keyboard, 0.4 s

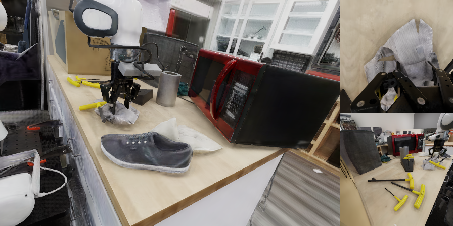R -132 253 578, 1 100 0, -69 0 -72, 50. Camera 294, 7 37 93, 98 -19 0

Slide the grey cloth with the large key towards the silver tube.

> f1 x39
